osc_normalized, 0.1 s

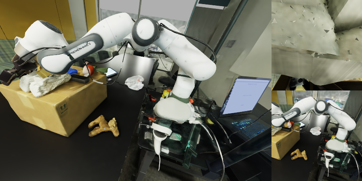R 850 349 307, 60 31 -74, -44 90 1, 77. Camera 199 564 576, 16 -84 -52, -95 -27 15

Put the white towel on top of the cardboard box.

[0.000, 0.000, 0.000, 0.000, 0.000, 0.000, -0.70]
